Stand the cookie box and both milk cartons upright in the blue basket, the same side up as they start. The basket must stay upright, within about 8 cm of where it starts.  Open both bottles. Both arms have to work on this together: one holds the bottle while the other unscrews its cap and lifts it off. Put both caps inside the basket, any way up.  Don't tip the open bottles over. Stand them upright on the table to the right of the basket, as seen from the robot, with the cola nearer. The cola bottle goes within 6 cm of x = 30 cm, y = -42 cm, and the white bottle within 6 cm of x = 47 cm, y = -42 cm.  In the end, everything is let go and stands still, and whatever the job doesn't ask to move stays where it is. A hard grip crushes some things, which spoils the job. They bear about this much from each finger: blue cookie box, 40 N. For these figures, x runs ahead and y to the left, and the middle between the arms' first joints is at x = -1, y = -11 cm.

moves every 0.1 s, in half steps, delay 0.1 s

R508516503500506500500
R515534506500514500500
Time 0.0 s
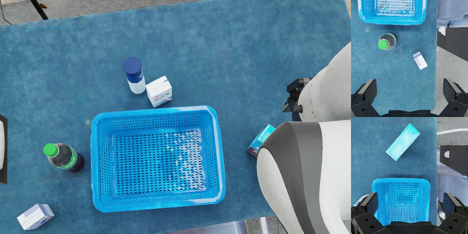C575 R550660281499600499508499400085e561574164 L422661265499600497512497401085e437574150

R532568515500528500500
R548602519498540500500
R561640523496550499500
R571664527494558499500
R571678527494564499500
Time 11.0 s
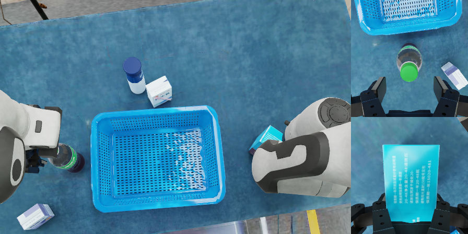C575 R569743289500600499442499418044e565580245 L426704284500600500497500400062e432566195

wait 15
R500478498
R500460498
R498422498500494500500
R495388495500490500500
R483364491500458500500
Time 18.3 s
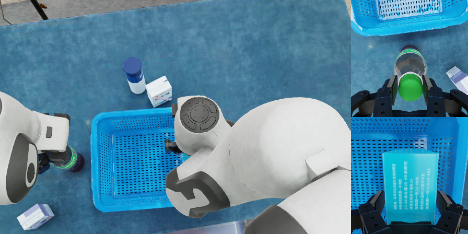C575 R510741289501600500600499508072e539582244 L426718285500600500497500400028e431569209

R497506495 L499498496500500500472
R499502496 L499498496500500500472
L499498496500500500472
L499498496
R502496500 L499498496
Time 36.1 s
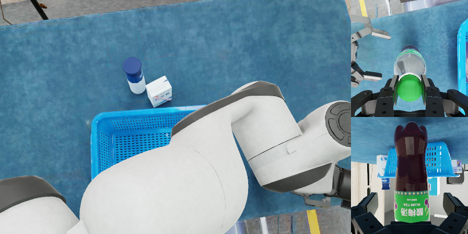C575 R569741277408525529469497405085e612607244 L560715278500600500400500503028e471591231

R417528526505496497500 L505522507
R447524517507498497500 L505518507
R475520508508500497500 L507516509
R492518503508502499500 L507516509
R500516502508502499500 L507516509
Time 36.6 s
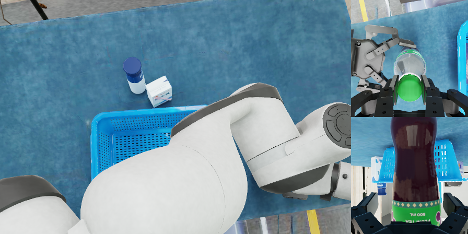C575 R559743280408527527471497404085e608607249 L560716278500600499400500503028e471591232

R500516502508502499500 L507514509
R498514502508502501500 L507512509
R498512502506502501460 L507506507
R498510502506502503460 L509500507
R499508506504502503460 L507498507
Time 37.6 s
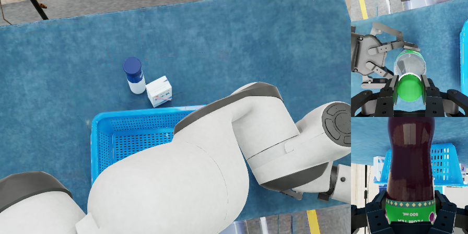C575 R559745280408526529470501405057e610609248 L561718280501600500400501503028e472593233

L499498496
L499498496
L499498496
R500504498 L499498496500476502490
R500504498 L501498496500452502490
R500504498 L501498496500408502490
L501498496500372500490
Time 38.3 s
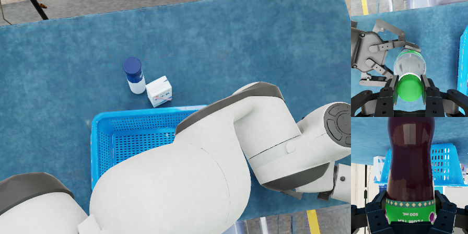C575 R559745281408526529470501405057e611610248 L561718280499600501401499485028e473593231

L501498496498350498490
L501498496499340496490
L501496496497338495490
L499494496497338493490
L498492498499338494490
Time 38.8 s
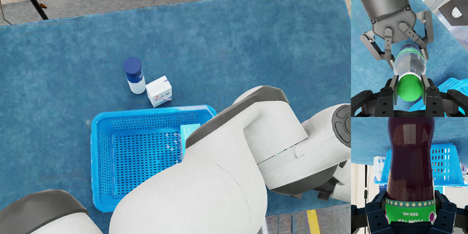C575 R559745281408526529470501405057e611610248 L562718280497600501450500413028e477592227

L498490498499338494490
L496490497499338494490
L496492497499338494490
R498504498 L494494497497338493490
R498504498 L494494497497340493490
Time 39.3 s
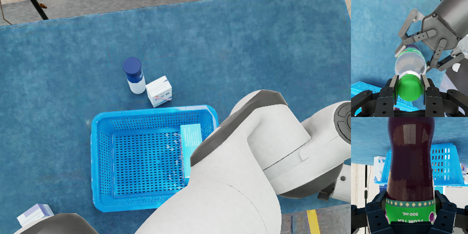C575 R559745281408526529470501405057e611610248 L562716281497600502559503419028e481591221

R498504498 L495494495497364493490
R498504498 L495496495497386495490
R498504498 L495478495497428495490
R498504498 L495462495497460495490
R498504498 L495450495495480493490
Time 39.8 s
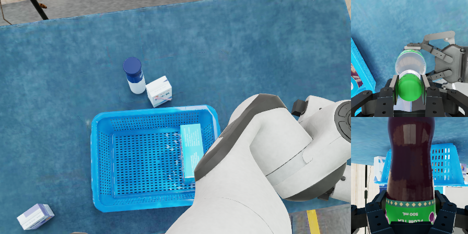C575 R559745281408526529470501405057e611610248 L562715281497600502595503470028e483591217

R498504498 L493444495495488495490
R498504498 L491458495495492495490
R498504498 L487478494494494497490
R498504498 L485496494494494497490
R498504498 L483508493494494497490
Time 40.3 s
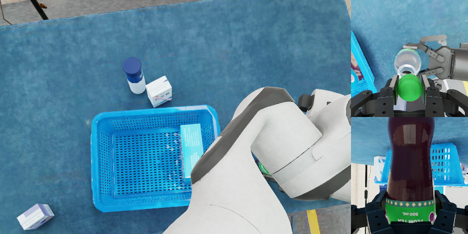C575 R559745281408526529470501405057e611610248 L563706281499600502597502474028e480588215

R498504498 L483510493494494497490
R498504498 L483510493494494497490
R498504498 L482510495
R498504498 L484508496
R498504498 L490504497
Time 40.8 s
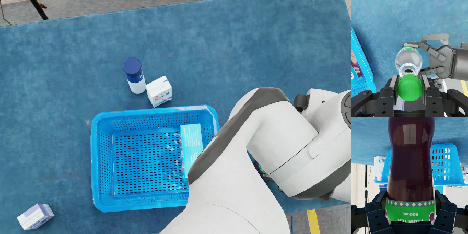C575 R559745281408526529470501405057e611610248 L562707280499600500597501477028e480588216

R498504498 L496498497
R498504498 L500496498
R498504498 L502494500
R498504498 L500494500
R498504498
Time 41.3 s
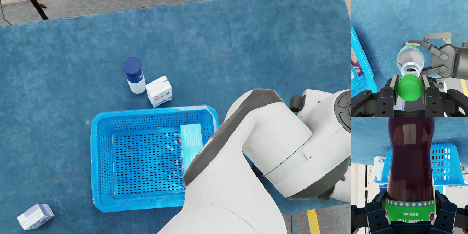C575 R559745281408526529470501405057e611610248 L561707280500600499597500477028e480587215

R498504498
R498504498
R498504498
R498504498
R498504498
R498504498
R498504498
R500504498
R500504498
R500504498
R500504498
R500504498498498500528 L500482500500502500490
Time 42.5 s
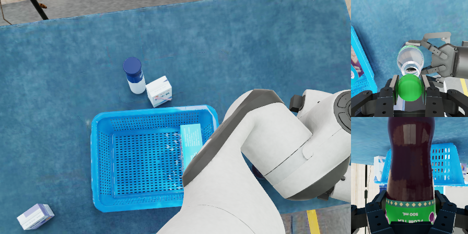C575 R559745281408526529470501405057e611610248 L561707280500600500597500477028e479587215

R500504498498498500528 L498462500
R500504498498498500528 L458464500500512500490
R501502496498498500522 L413472497500520502490
R499500496498498498510 L361504494499526504490
R501496496 L325534493499528504490
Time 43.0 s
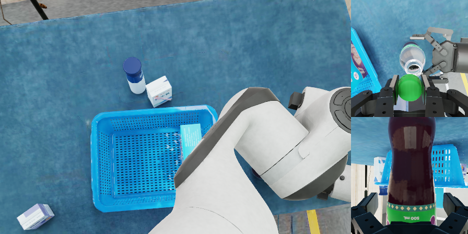C575 R559746281408526529470500405085e611611248 L555704280501600499595499469028e475584214

R520488489 L309554490502530502490
R541482484 L306562488502530502490
R564474479 L310562484502530502490
R580464477 L316558483502530500490
R600454490 L320556484502530500490
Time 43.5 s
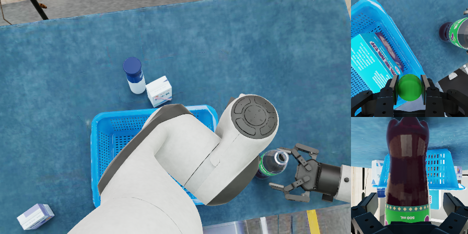C575 R563747278408528527472500404085e611611248 L524716280500600499589500453028e465578214

R613448500 L324554485502530500490
R592456546501504504500 L326554485500530500490
R567468584501504504500 L330556487500530500490
R532484614 L340568489500530498490
R508496628 L348582490500532498490
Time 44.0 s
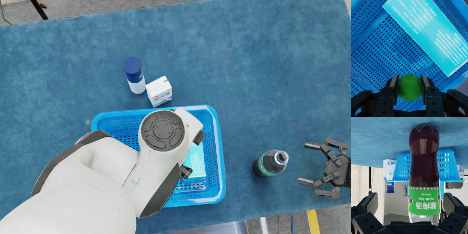C575 R581742285408528528471500404085e612610246 L487730279499600500576500436028e457578220

R490506636 L374612492500532500490
R486514639501504504500 L396644495500534500490
R469524633501506504500 L434668496498530502490
R454530623501506504500 L464682499496526499490
R446528591501506504500 L492664503496516499490
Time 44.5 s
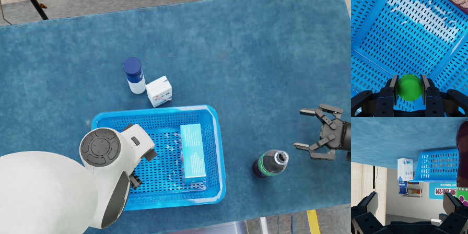C575 R577744308407528525474500403085e610615252 L464749276499600501563502422028e454586234

R446524567501508504500 L512638512496510497490
R468514540501508504500 L521608519498506498490
R490504525502510502500 L523584522
R508496517502510502500 L521556521
R514492516502510502500 L517536519
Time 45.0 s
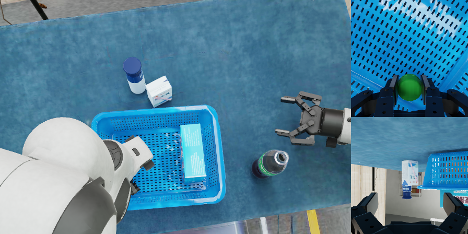C575 R568748315407527524475499403085e608620257 L464767275498600500560501420028e457602249

R514490516502510502500 L516522516498502498519
R512490516502510502500 L514516514498502498519
R510490512502508502500 L514516512498502498519
R507492507502506502500 L511516508498502498515
R504494503 L508516503
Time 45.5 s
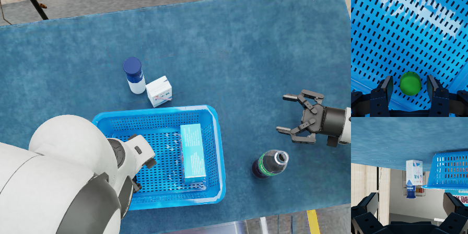C575 R570748317408527527471500404085e608620257 L465769277499600501559501419047e457604250

R500494502 L502514500
R496494501 L500508500
R494496499
R494496499 L500496500
R496498497 L502494498
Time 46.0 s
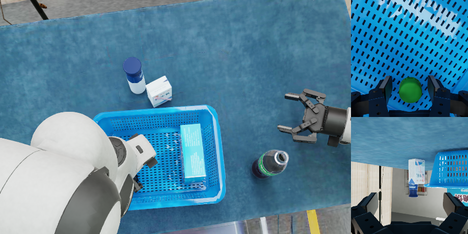C575 R570747317408526528471500404085e609620256 L465771277500600500559500419047e457606252

R499498496 L502494498
R499500496 L502494498
R499500496 L500476498
R499500496 L500456498
R499500496 L501414504500508500500
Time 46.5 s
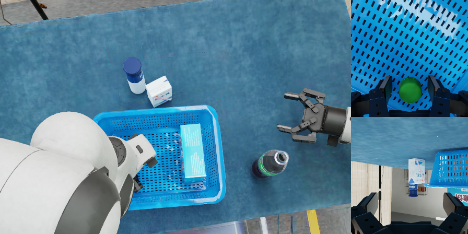C575 R570747317408526528471500404085e609620256 L465771277500600500559500419047e456604250

R499500496 L501374510500516500500
R501500496 L499336532500534500531
L493312549502550500531
L490318581502560500531
L489336602502562500520
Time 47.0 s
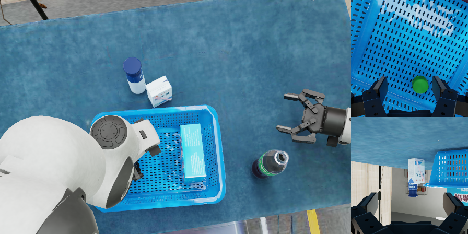C575 R570747317408526528471500404085e609620256 L468749288500600499542499409070e452591242

L492368624502562500508
L502394642502560500500
L510416651500560500500
L518426654498560500500
L524432657498560500500
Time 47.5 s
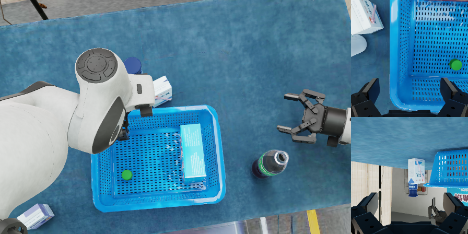C575 R570747317408526528470500404085e609620256 L466726314499600500506500400078e444583235

L525436661498560500500
L526462655498562498500
L525484647498564498500
L523524602498548498500
L523554562498532498500
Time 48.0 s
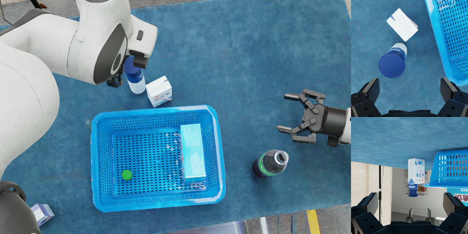C575 R570747317408526529470500404085e609620256 L467715340499600501471500404078e442589242

L522554528498520498500
L523536507498514498500
L521512505500510498500
L519494507503508496500
L519488507503508496500
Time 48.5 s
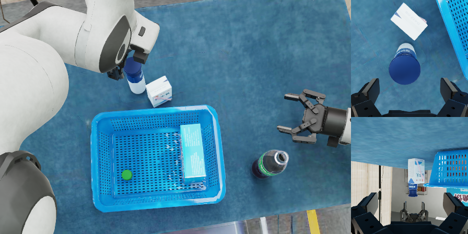C575 R570747317408526529470500404085e609620256 L467723343498600499466498406078e442596248

L518490503503506496500
L516494500
L510496497
L505498497
hold
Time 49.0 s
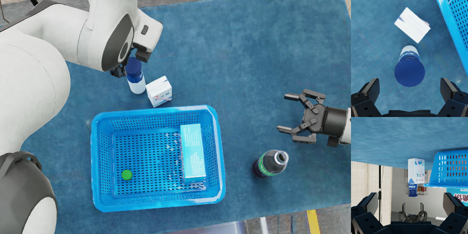C575 R570747317408526529470500404085e609620256 L470722344499600500463500407078e442596248

hold
L501500496
L501500496
L501500496
L501500494
L499500496
L499500496
L499500496
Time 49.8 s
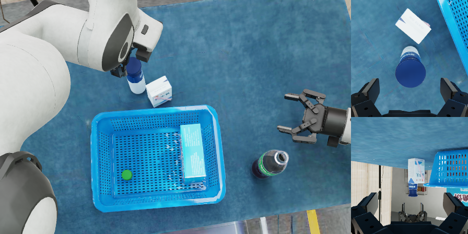C575 R570747317408526529471500404085e609620256 L470722344500600500463500407078e442596248

L499498496
L499498496
L498498498
L498496498
L498496498
hold
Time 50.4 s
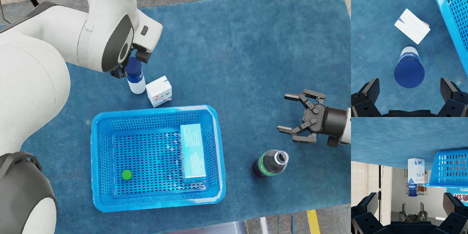C575 R570747317408526529471500404085e609620256 L470722344500600500463500407078e442596248

hold
hold
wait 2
L502520500
L504536501
L504562503
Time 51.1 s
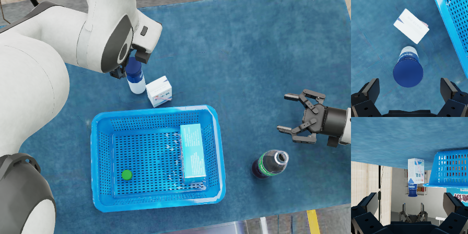C575 R570747317408526528471500404085e609620256 L470722343500600500463500407078e442596248

L503586505
L505590509
L504584511
L506560513
L506536517
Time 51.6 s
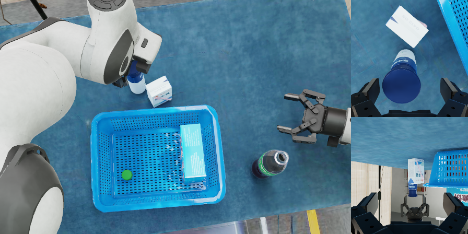C575 R570747317408526528471500404085e609620256 L469734341501600499464500407078e443600251

L505518521
L505510523
L505510521
L504512515
L501512508499502504460
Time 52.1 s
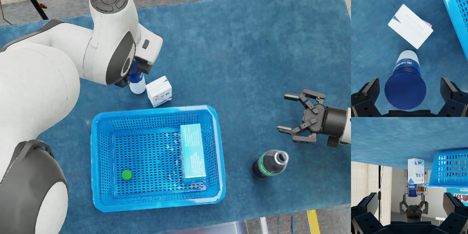C575 R570747317408526528471500404085e609620256 L470735343501600501463501407078e443602253

L498510502497500504460
L496504499497500504460
L496498497498500502460
L496494497500498502460
L498492498500498500460
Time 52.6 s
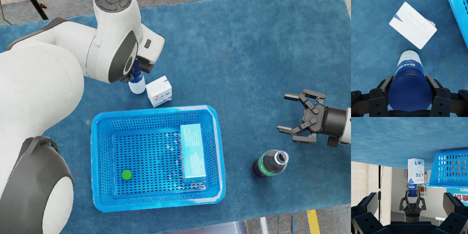C575 R570747317408526528471500404085e609620256 L470738344500600499463499407041e444604254

L498492500500498500460
L500492498500500500460
L500492498
L500492498
L500492498
L500492498
L500492498
L500492498
L501476496
L501460496
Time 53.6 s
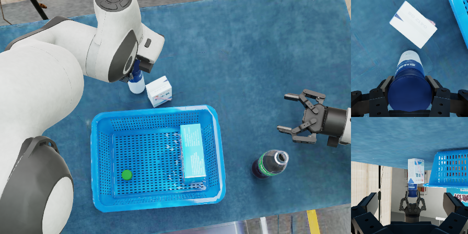C575 R570747317408526528471500404085e609620256 L470736344499600499463499407041e444603253

L501428496
L501400494
L501364492500504498490
L499338490500506498490
L506320487501514496490
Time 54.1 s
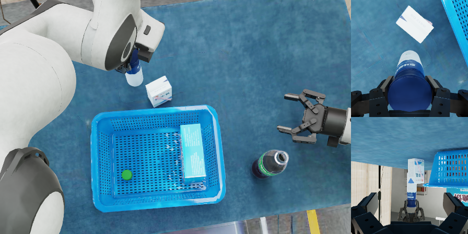C575 R570747317408526528471500404085e609620256 L470718346498600500463499407041e443596248

L514314484501522496490
L567370485499528496490
L619428491499530494490
L664504496497530493490
L688560501497530493490
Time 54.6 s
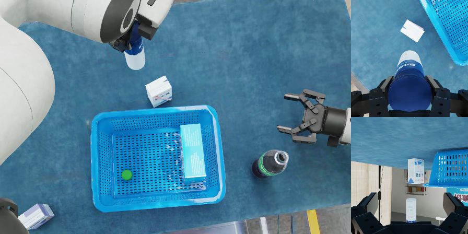C575 R570747317408526528471500404085e609620256 L478691344497600501453500412041e443586238

L692594500497530495490
L688606501496526497490
L680606496498524498490
L677600489501522496490
L673592477501522496490
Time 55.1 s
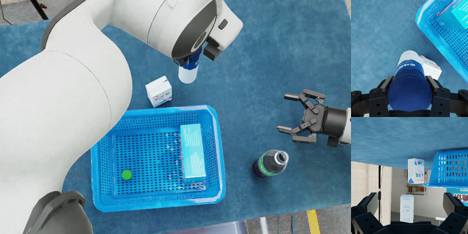C575 R570747317408526528471500404085e609620256 L514705338498600499436498423041e456596244

L673586465503522496490
L667584450503522496490
L662582441503522496490
L644578442501520494490
L625574447501518494490
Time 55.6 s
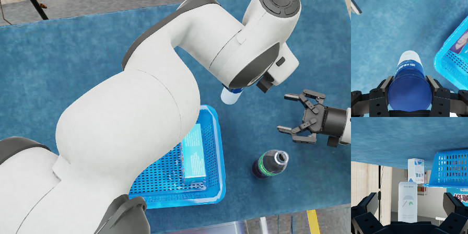C575 R570747317408526528471500404085e609620256 L543718325497600499426497432041e469606246

L589578471501514494490
L558582490503512496490
L533580507503506496490
L520576513503504494490
L514556516
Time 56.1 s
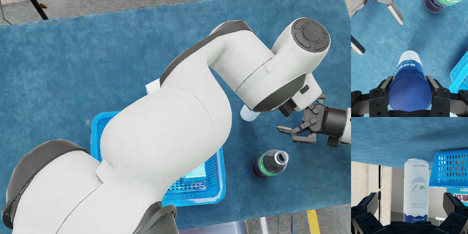C575 R570747317408526528471500404085e609620256 L553729319498600499422498437041e475613247

L514538514
L514524512
L515516510
L515516510
L513518508
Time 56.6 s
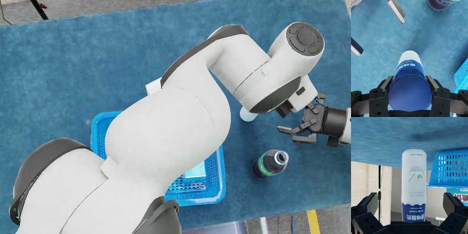C575 R570747317408526528471500404085e609620256 L553731320498600500422499437041e476616248

L511518506
L510516503
L508512503
L506504501
hold
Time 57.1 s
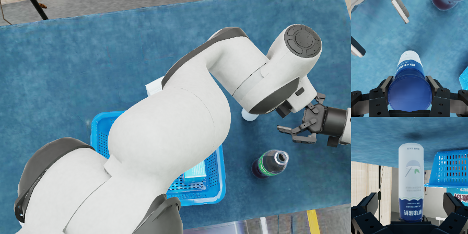C575 R570747317408526528471500404085e609620256 L555734321500600500422500438041e476618248

L500494500
L498494500
L496496499
L494498497
L494498497
L497498495
L497498495
L497498495
L497498495
L497498495
L497498495
L497498495
L497498495
L497498495
R479506507 L497504495
R458512514 L497510495
R428522522 L496516497
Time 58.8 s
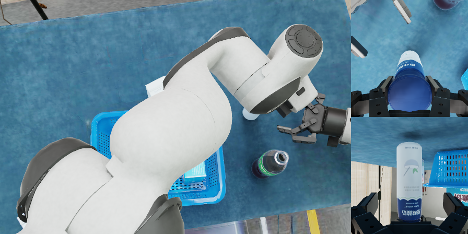C575 R569747317408526528471500404085e608620257 L555734321500600501421500438041e477619248

R403530530 L498520498
R401534528 L502524500
R412534524 L504526501
R445526514 L506524503
R475518508 L508522503
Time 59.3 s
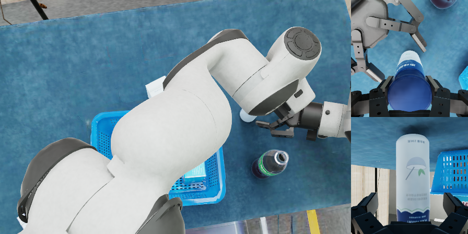C575 R555750321407527526473499404085e604622261 L554736320499600500421499438041e477619248

R495510507504506501500 L509518505
R501508506504506501500 L511516506
R501506504504504501500 L511514506
R500504502 L511514506
R498502502502502502460 L509514507
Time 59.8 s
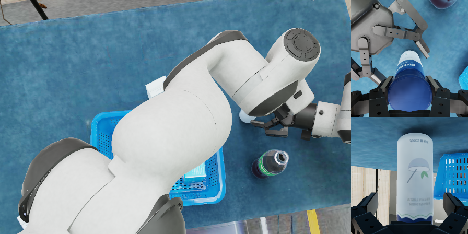C575 R553752322408527528471500404085e603623262 L554737320499600500421499439041e477619248

R498500502502502502460 L507510505
R497498504500500502460 L505506507
R497498504500500502460 L505504505
R497498504500500500460 L505504505
R499498504500500500460 L504504501
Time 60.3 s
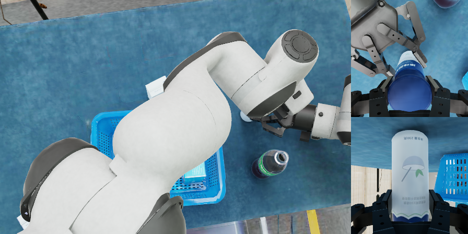C575 R553752322408526529470500405045e604624262 L554738321500600501421500438041e477620249

R499498504500500500460 L504504501
R498498502500500500460 L504504501
L504504499
L504504499
L502504498
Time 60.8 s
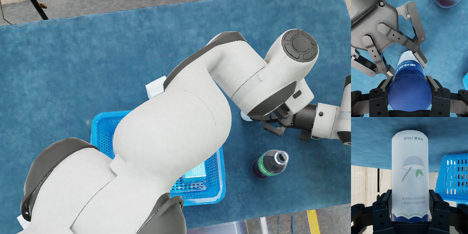C575 R553752322408527529470500405045e604624261 L554738321500600501421501438041e477620249

R496498499 L502504498
L503504496498476500490
R496500499 L503504496498452500490
L503504496498406500490
L503504496498374500490
L503504496498352500490
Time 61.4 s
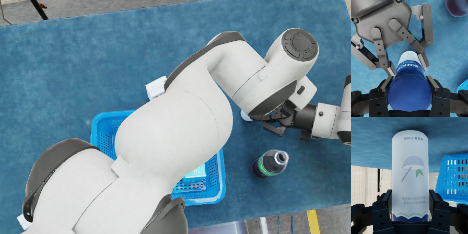C575 R553752322408527529470500405045e604624261 L555738322500600500449500414041e479620248

L501504494498344500490
R496500497 L499500492498342500490
R496500497 L499498492498340500490
R496500497 L497494490498340500490
R496500497 L497492490498338500490
